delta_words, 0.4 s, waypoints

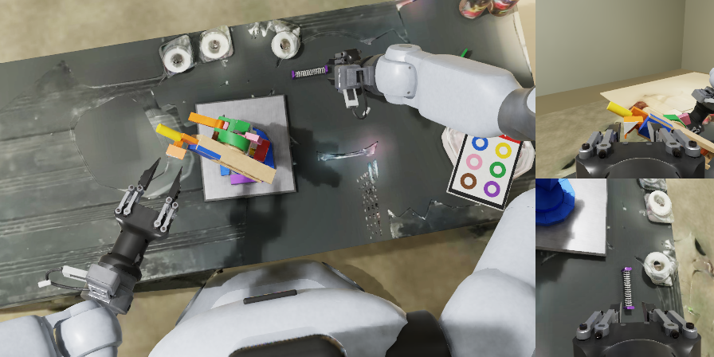R 131 1401 458, -36 88 32, -10 -38 92, 30. L -163 1119 200, 36 23 91, 93 1 -37, 39. Camera 1500, 0 99 16, 100 0 0

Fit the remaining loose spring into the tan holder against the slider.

R right 6 down 21 away 6 ccw 1 tipright 2 close 1 L right 0 tipaway 0 close 1
